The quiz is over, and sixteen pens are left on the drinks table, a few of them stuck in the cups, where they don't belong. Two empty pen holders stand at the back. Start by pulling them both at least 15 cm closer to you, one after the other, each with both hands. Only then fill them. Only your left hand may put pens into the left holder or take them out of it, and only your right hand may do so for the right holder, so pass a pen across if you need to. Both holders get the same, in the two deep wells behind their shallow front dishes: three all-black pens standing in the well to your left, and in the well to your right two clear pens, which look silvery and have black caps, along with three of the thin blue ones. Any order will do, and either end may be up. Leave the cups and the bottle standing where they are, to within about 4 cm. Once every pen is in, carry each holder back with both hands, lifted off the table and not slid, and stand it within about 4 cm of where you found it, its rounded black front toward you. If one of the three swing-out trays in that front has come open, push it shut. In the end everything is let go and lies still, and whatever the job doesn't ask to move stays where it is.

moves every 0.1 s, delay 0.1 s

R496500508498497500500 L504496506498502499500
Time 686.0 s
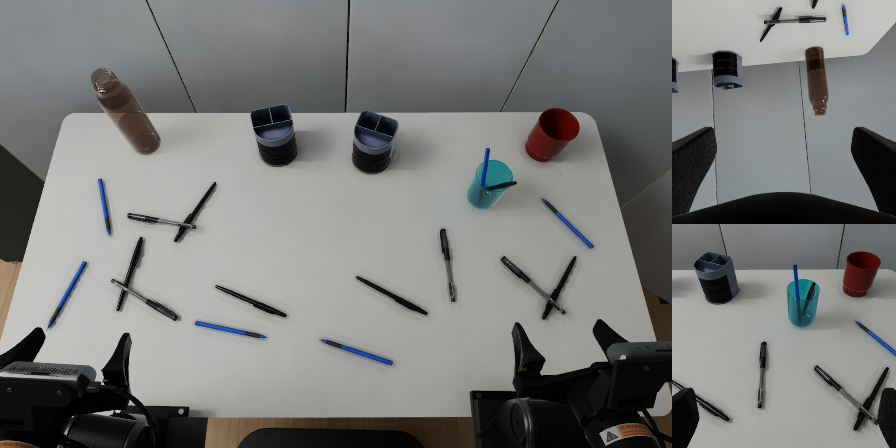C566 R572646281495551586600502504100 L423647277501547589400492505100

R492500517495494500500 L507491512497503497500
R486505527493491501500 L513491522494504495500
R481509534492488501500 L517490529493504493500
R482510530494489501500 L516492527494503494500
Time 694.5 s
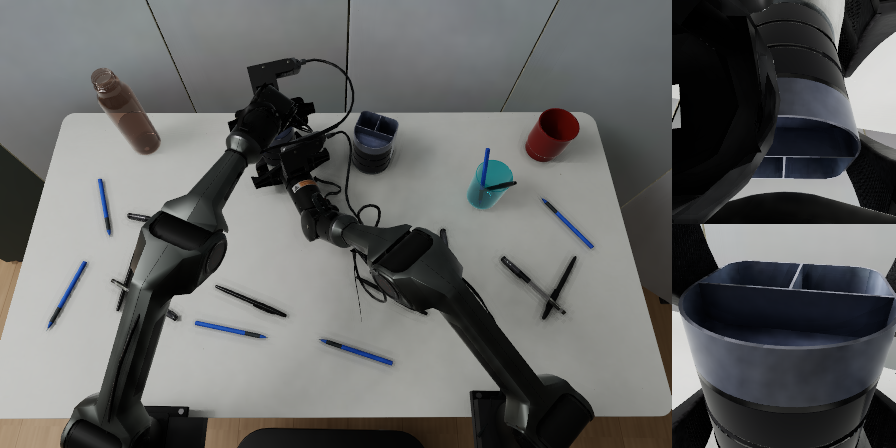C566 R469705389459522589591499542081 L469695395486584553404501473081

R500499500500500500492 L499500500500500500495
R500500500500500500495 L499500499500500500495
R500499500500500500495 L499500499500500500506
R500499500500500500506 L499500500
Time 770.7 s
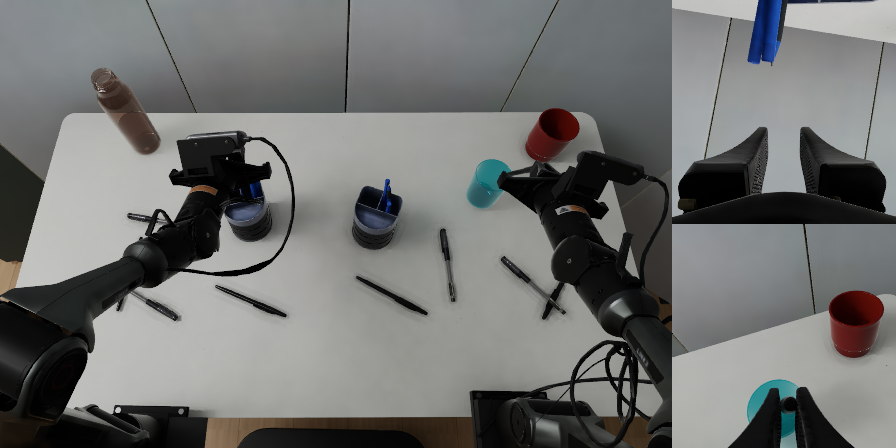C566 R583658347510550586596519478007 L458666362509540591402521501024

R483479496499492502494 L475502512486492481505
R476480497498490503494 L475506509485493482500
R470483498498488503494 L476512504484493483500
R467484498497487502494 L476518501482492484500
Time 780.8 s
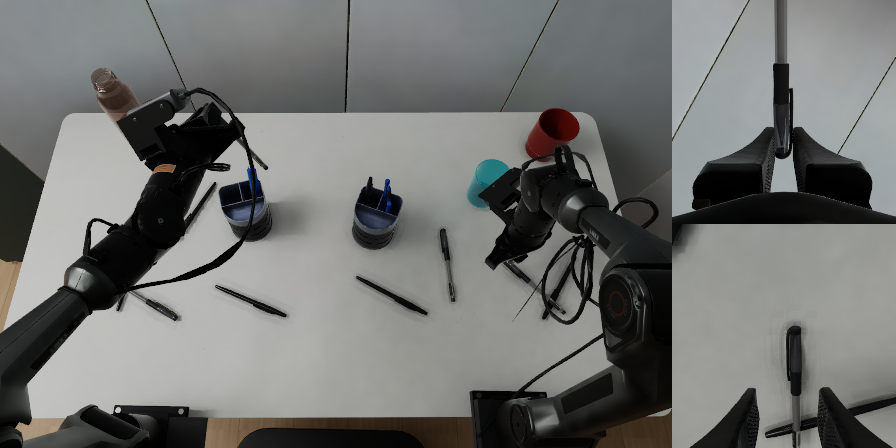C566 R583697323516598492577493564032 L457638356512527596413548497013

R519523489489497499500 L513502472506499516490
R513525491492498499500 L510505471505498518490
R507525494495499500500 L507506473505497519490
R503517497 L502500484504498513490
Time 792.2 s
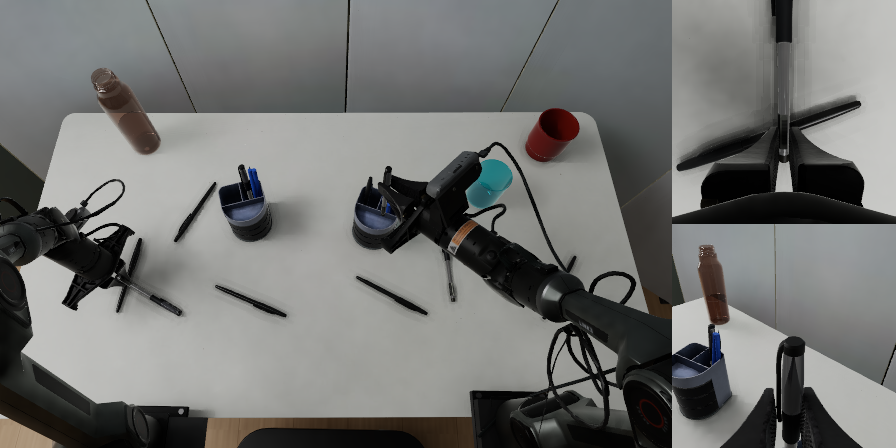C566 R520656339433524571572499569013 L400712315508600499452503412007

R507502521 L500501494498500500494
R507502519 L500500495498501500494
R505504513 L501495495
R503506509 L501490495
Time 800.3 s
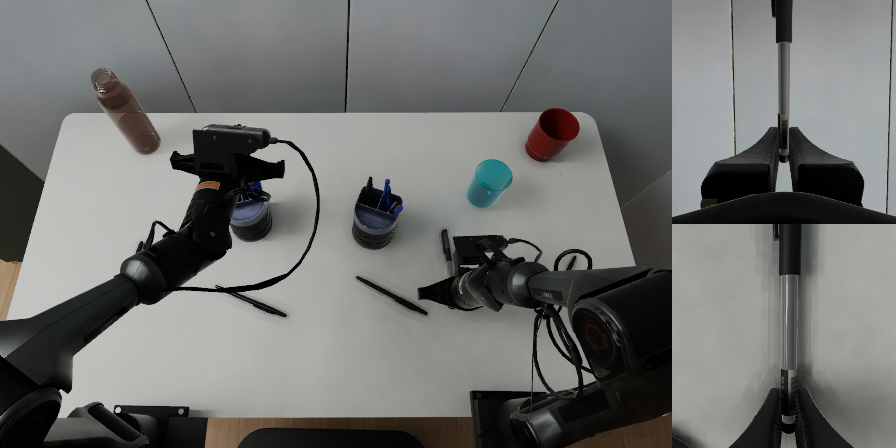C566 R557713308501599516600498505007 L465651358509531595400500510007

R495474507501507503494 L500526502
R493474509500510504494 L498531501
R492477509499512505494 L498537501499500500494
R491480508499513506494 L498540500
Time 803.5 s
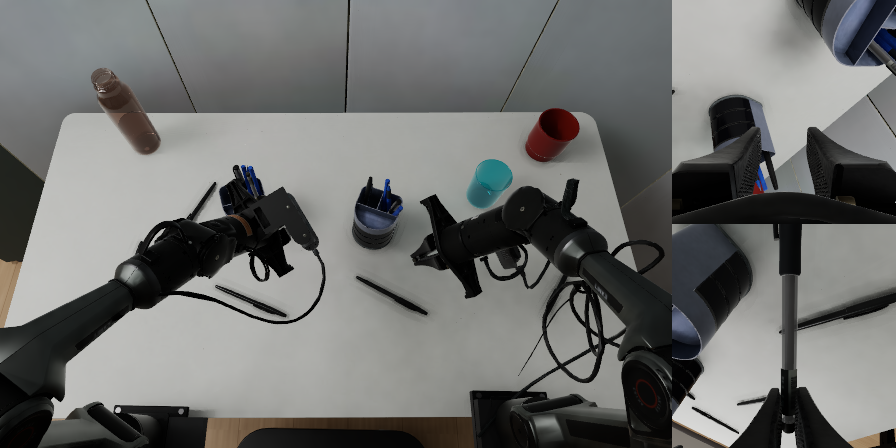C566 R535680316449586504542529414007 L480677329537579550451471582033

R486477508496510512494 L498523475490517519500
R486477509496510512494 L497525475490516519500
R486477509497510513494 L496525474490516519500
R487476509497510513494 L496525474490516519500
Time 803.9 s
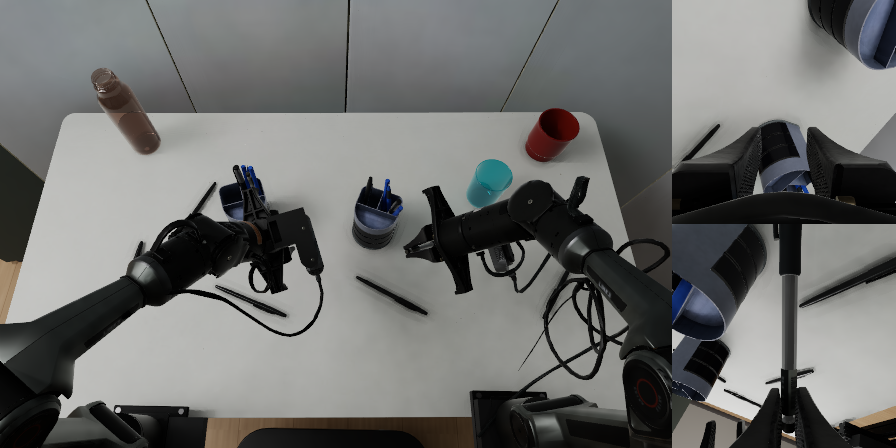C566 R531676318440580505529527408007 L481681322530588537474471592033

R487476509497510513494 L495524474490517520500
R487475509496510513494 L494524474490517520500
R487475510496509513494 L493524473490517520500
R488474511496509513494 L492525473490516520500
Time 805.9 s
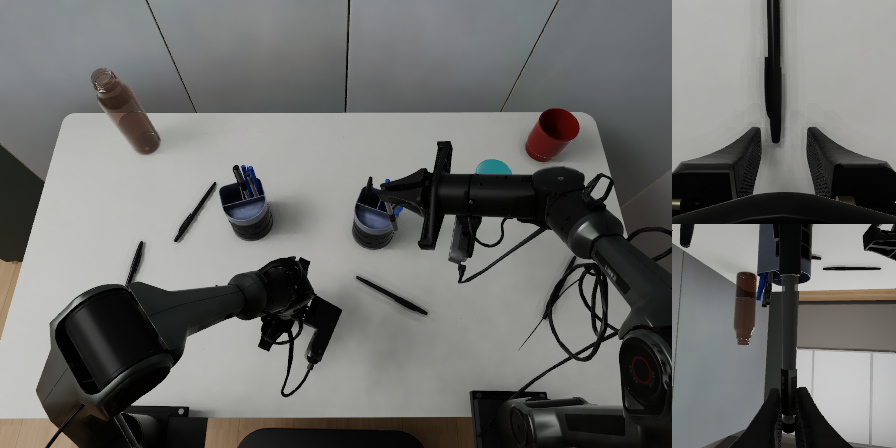C566 R519652332410539522477503403007 L477711299487599507539499592033

R498492512500502506494 L491510496498499503500
R498493512500502506494 L491510496498499503500
R498493511500501505494 L491509496498499503500
R498493507501501504494 L490508496498498504500
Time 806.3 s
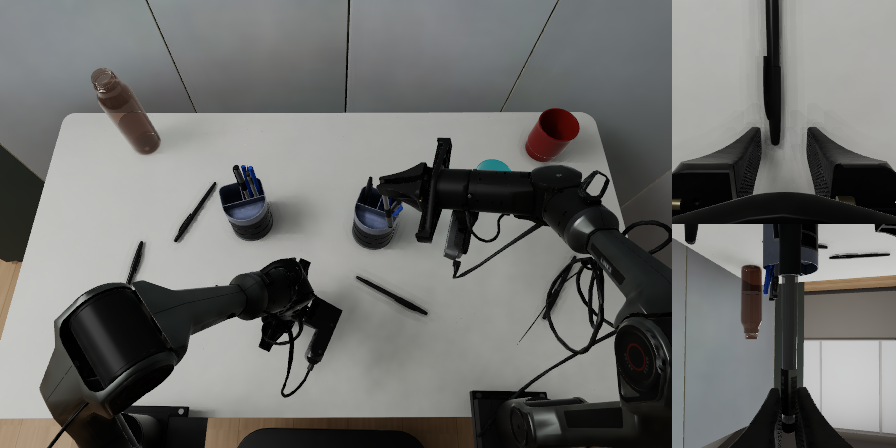C566 R518652334409535524475499403007 L477712299488599507539498592033

R498493505502500503494 L490508496498498504500
R499492504502500502494 L490507496498498504500
R499493503 L491507496498499504500
R499493503 L492505497499499503500
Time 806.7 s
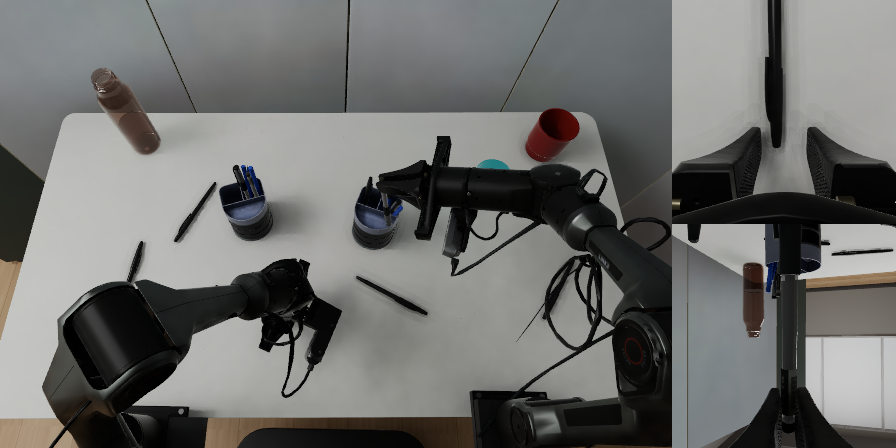C566 R518652335409534524474499403007 L476713299487599507539499592033

R499493503 L495503498
R499494502 L497502499
R499496502
R500498501
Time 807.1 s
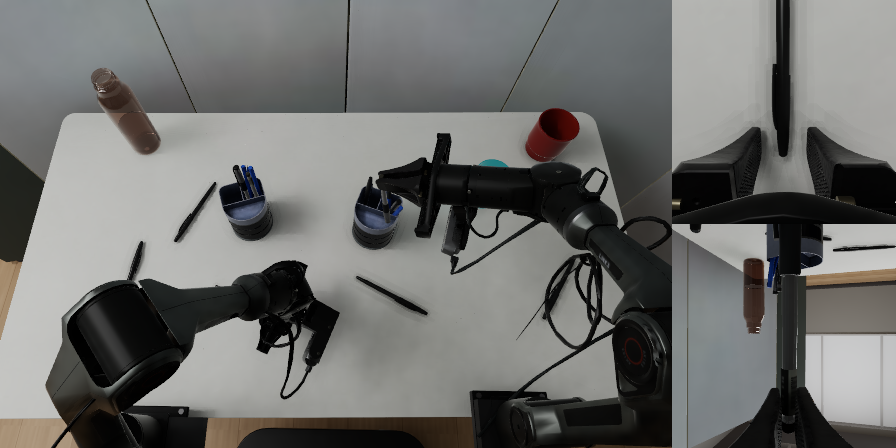C566 R518650336409533524474499403007 L475714298485599506538500592033

hold
hold
hold
R501501504 L500500500500500500467
R503501508 L501500499500500500467
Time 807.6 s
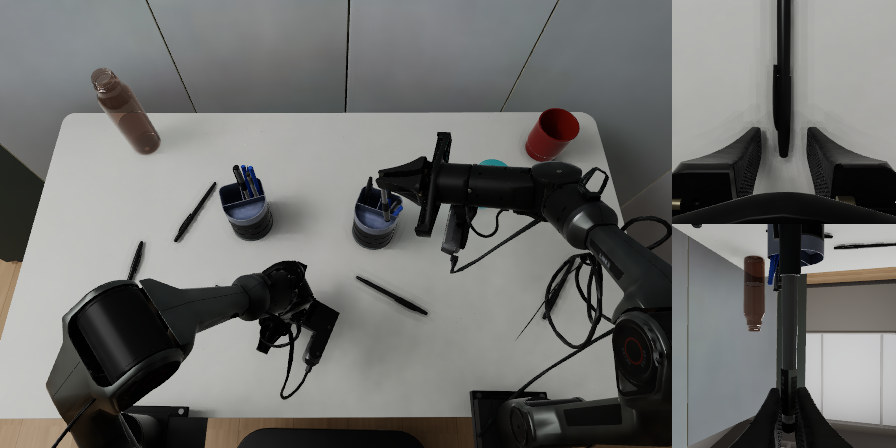C566 R518650336409533524474500403007 L475714298485599506538500592026

R506502515 L501500500500500500481
R508503519 L501500500500500500494
R508504519 L500499500500500500494
R507506517 L500499500500500500494
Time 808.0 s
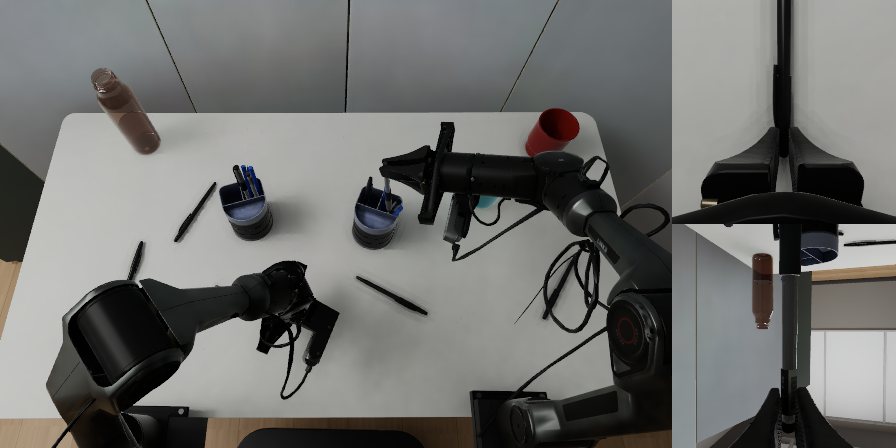C566 R520650342409531525473500404007 L475714298485599506538500593007

R505508511 L500494500
R504509507 L500489500
R502513502 L499482501501499499494
R501516499 L500476504503498497494
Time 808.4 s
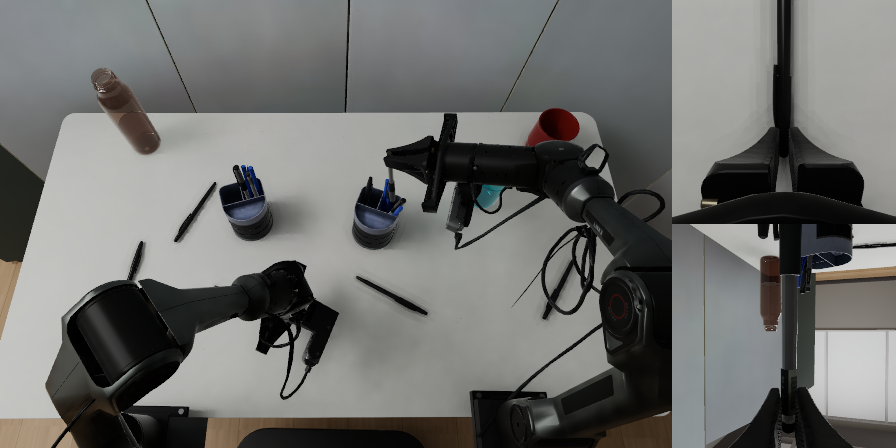C566 R521652346409531525473499404007 L474713298484599506538501593007

R501522498 L500475507505496494494
R501527497 L498477509507493492494
R501532497 L496481510508491491494
R501534497 L496483512509491490494
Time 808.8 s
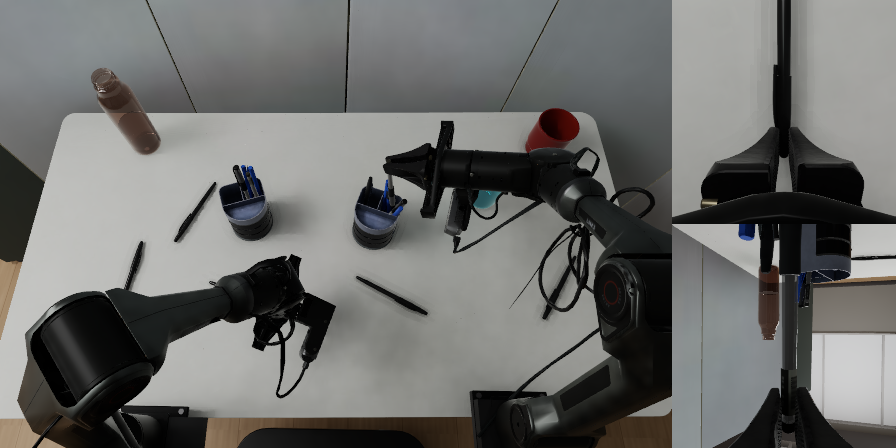C566 R522658346408532524475500403007 L474706300488599510533495594007

R502536496 L497484514509491490494
R502536496 L497484515509491490494
R502531496 L497485514509491490494
R502526496 L497485514510491489494
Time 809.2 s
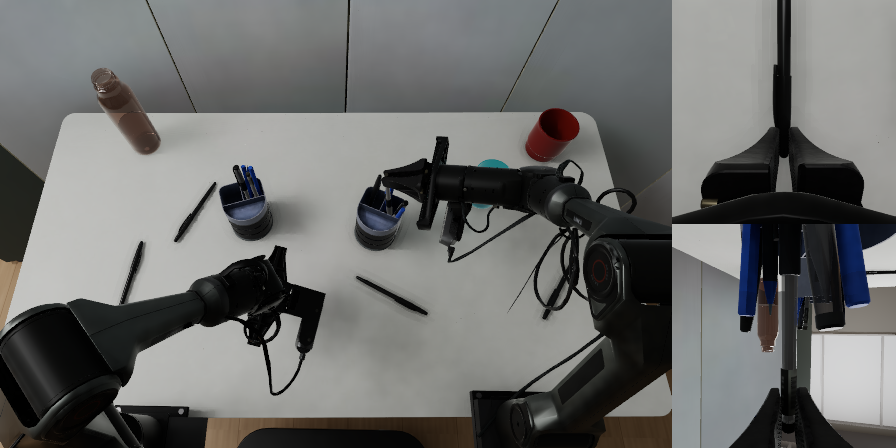C566 R522669346408532524475500403007 L472703303496598517523484596007

R501518497 L496484514510491489494
R501512498 L496484514509491489494
R501507498499501500518 L496484514509491489494
R501505498499501500518 L496484514509491489494
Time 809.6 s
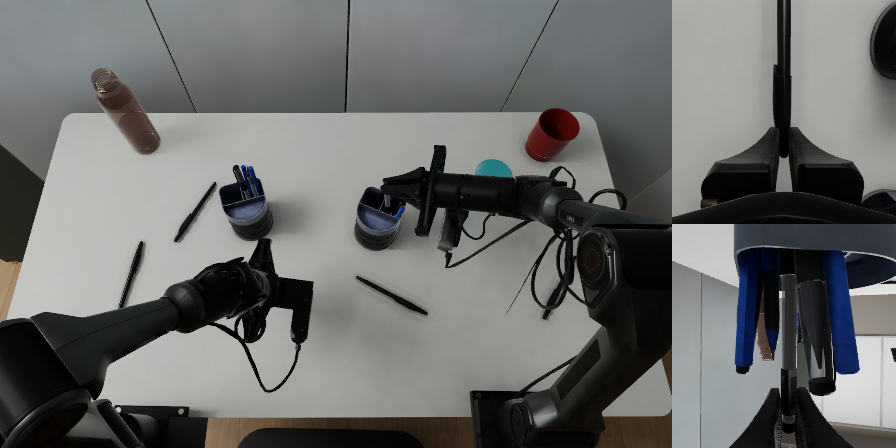C566 R522673345408532524475500403009 L470699307504596526511473596007

R505496495499501499513 L496483514509491489494
R511488493 L496483514509491488494
R518483485502497495500 L496483513509491488494
R522482476504492490500 L496482513509491488494
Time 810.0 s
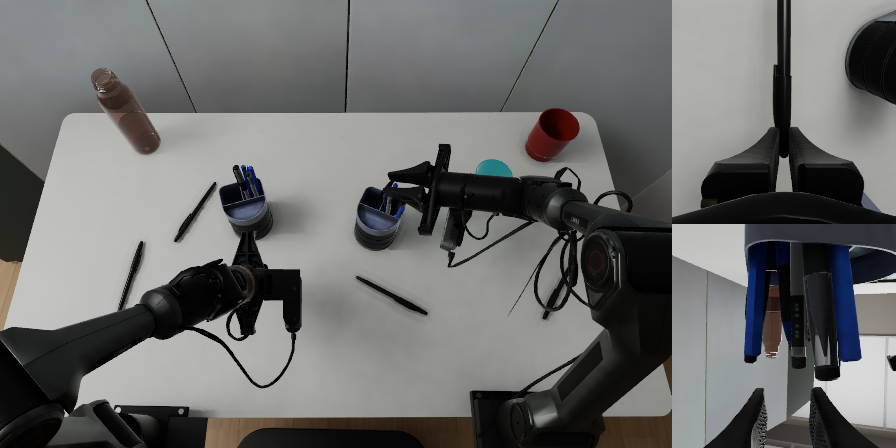C566 R524671346409532526473502404023 L468696310511593535498465594007

R523492470507488486500 L497482513509491488494
R523501468508487483500 L497481513509492488494
R525509470508487481505 L496481513509492488494
R527514471509488480505 L496481512509492488494
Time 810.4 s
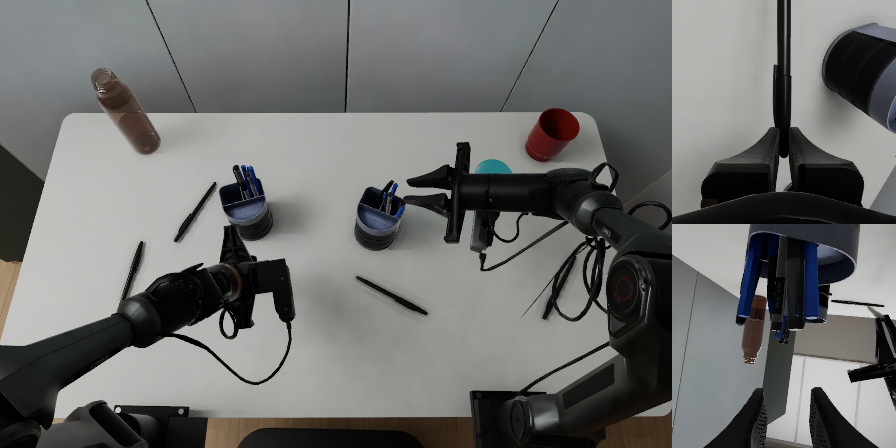C566 R532667339412542520484513402024 L466692313517588544484459590007

R530517474509488480505 L497480512508492487494
R533519476509488479500 L497480512508492487494
R537521479509488478500 L497479512508492486494
R540523481509488478500 L497479511508492486494
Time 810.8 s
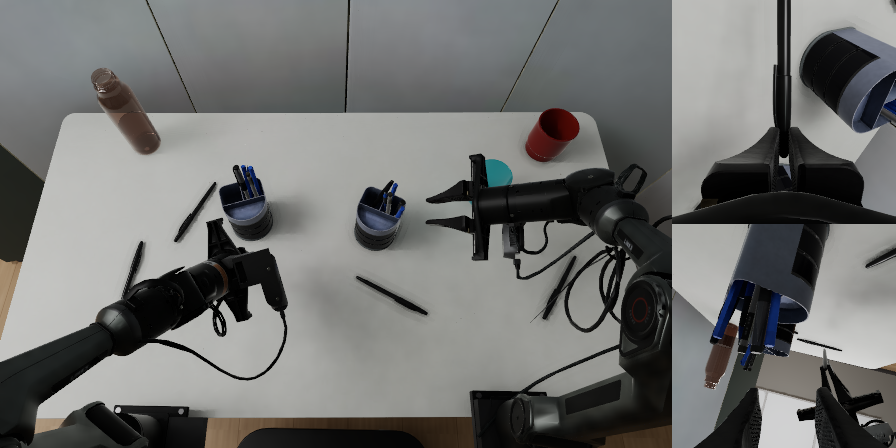C566 R541671331419557513502524403029 L464688317522583552471455584007

R542523483509489478505 L497478511508493487494
R544523485509489479505 L498478510508493487494
R533517489506492484500 L499482508506495490494
R534517491505492484500 L499483508506496490494
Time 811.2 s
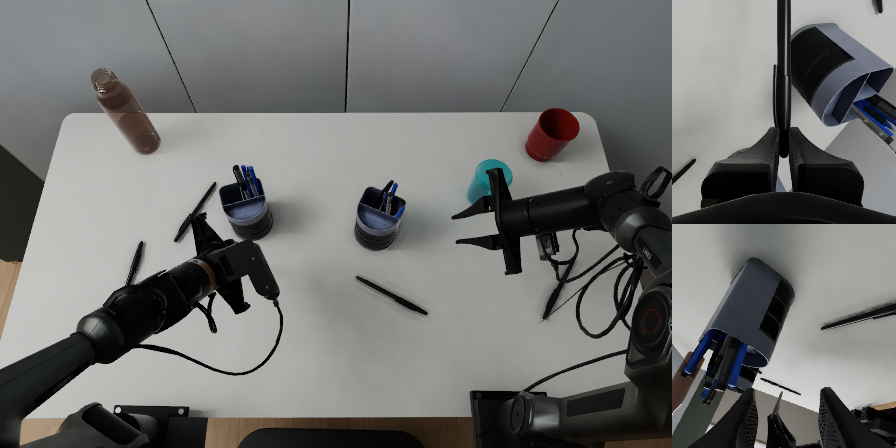C566 R554677326431572510519531407034 L463683320527576559458454579007

R537517491505491483500 L499482508506496490494
R535515493505492484500 L499482507506496490494
R539514496505491484500 L499481507506496490494
R542513498505490484500 L499481507506495489494
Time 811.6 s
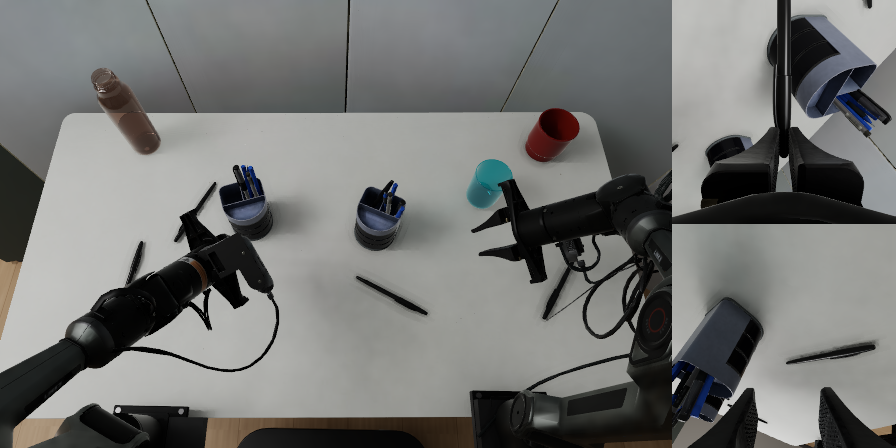C566 R564682323441580506532531410034 L462680321531571563452454575007

R541513499504490485500 L499481507505495489494
R543515499502489485500 L500481508505495489494
R545516499501489485500 L499480508505496488494
R546516499501489485500 L499480507505496489494
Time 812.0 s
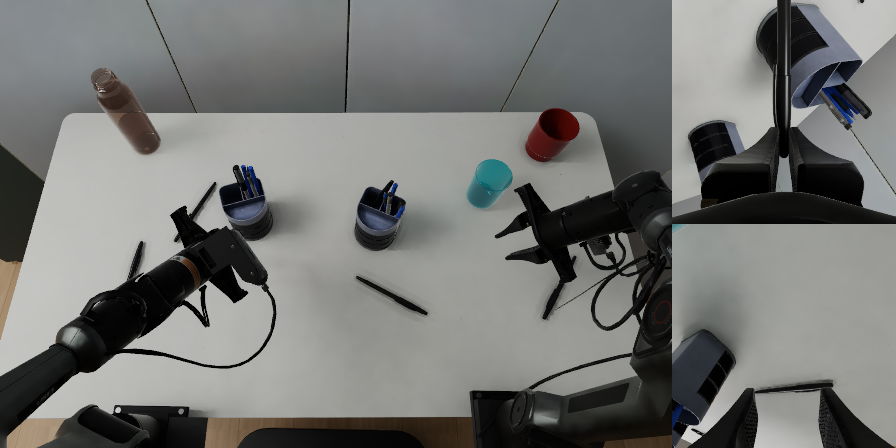C566 R576685323452587504545528415034 L461677323533566567443457570007

R546515500500488486500 L500479506505497489494
R547516501499487486500 L500479506505497489494
R548516502499486487500 L500479507505497489494
R547516501497486488500 L500479507505497489494
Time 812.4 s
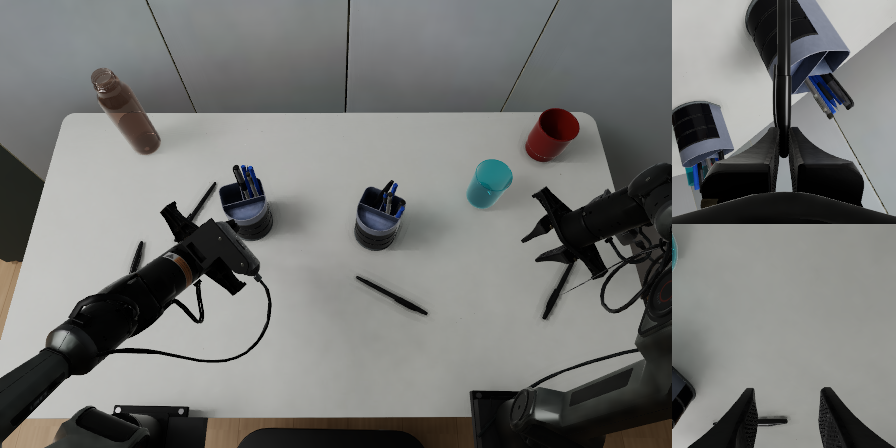C566 R590689324463593498559521422034 L460673325537560571436461566007

R547516502496486489500 L500479507505498489494
R545516502495486489500 L500478507505498489494
R544518502494486490500 L500476507505498488494
R544520503493485491500 L500474507505498487494
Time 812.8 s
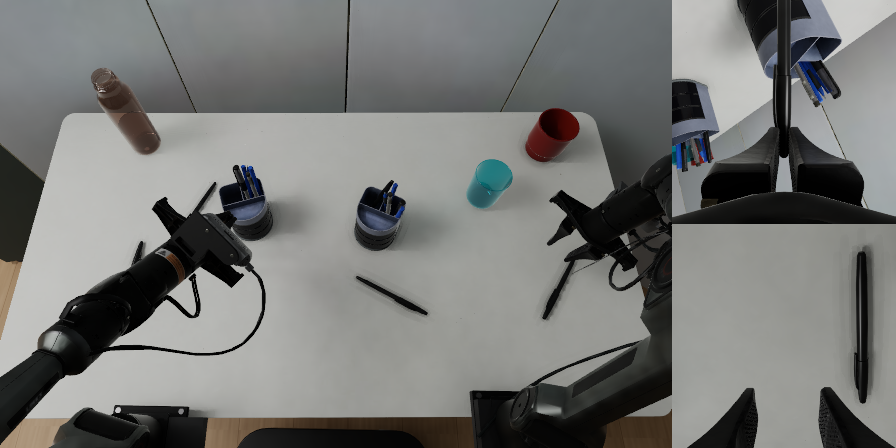C566 R604695325474596490571512431034 L459669328540554574430466563007

R535516502494488493500 L500476507505498488494
R529517502495489494500 L501474508505499488494
R526519502495490494500 L500470510506499486494
R519523501497493495500 L500467512506499484494
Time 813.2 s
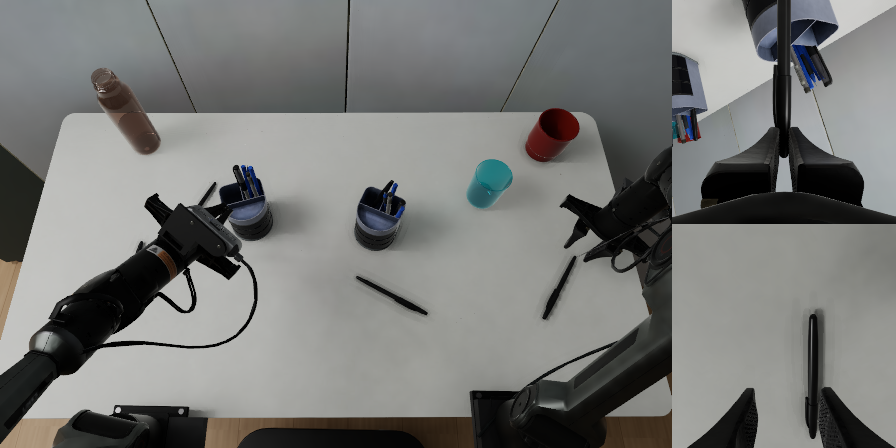C566 R614701327481596481579504439034 L458665329543548576424474560007

R511525498498496496500 L500465513505499483494
R506523498500498497500 L500466513504500484494
R505521499501498497500 L500470513503501485494
R504515498500498498500 L501478509502501489494
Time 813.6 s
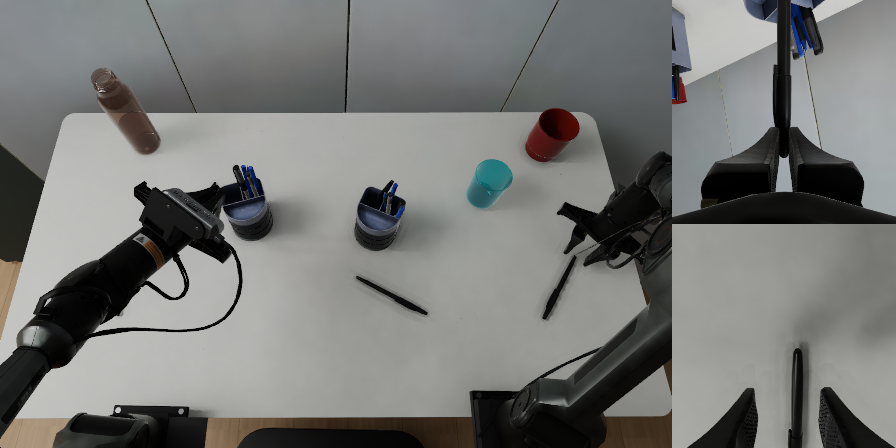C566 R616708327483596478582501442034 L458656333549538579420485557007

R504512498 L501482509502501490494
R504510498 L501484510502501491494
R504508499501498497500 L500484510502501491494
R505508499501498497500 L500485509502502492494
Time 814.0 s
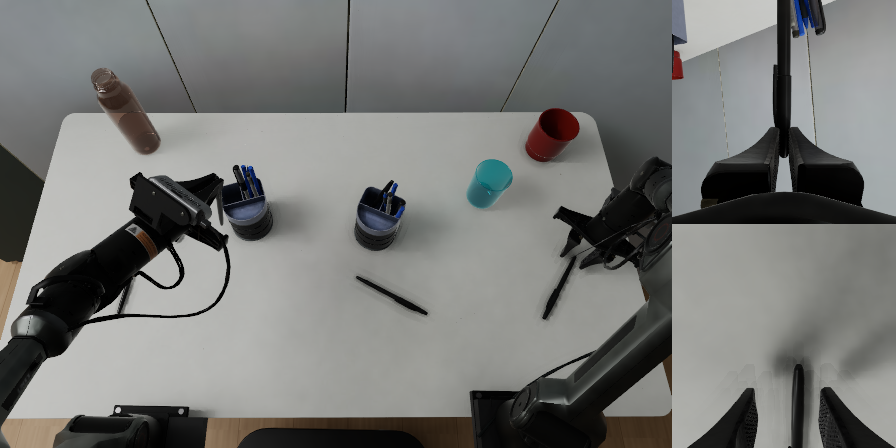C566 R616711326483596478582501442034 L458652336553532579419493558007

R504507499501498497500 L500488509502502494494
R504506499 L501491510501502495494
R504506498 L501492511501501495494
R504506498 L501493509502501496494
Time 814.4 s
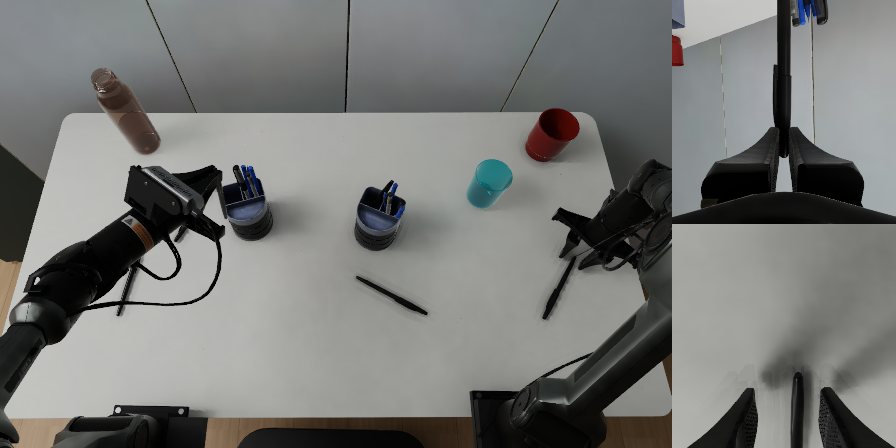C566 R616713326484596478582501443034 L457651338556530578419498559007

R503505498 L500493506502501497494
R504504498 L500491504503500498494
R504503499 L500490503503500498494
R504503499 L500491503503500499494
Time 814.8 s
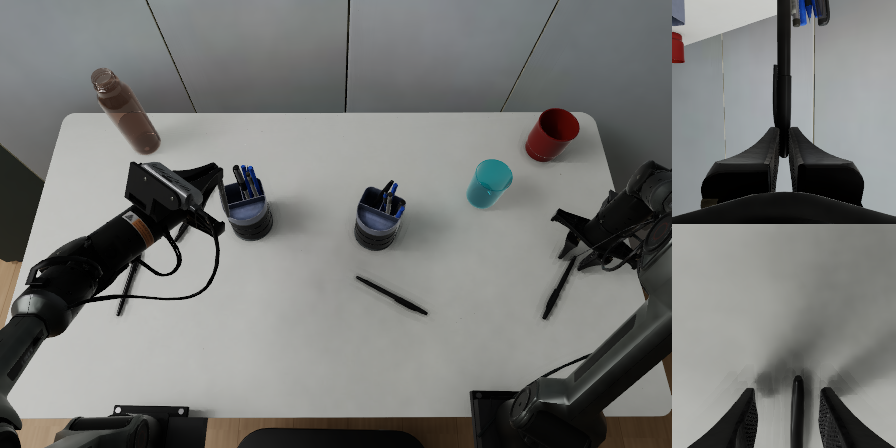C566 R616713326484596478582501443034 L457652340557529577419500559007

R504502499 L500491503503500499494
R503502499 L500492503
R501501499 L500495502
L500497501
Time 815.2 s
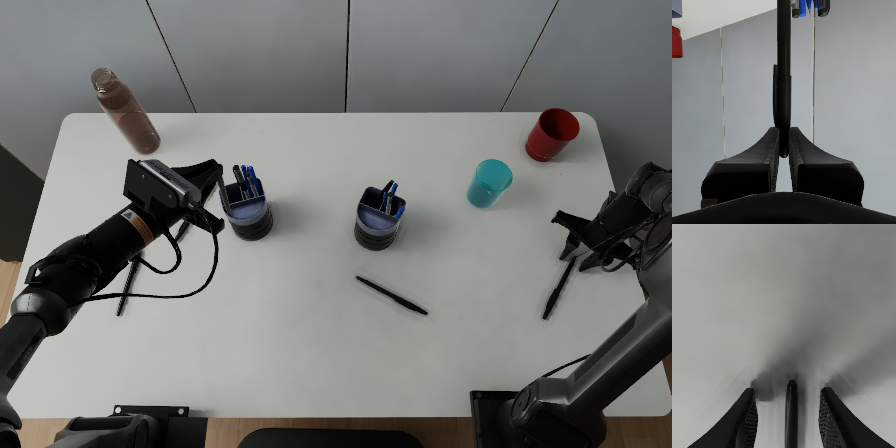C566 R617714326486597478583499444034 L458650340557527578419500559007

hold
hold
hold
R500500500500501500467 L499500504
R500500500500501500467 L497500509
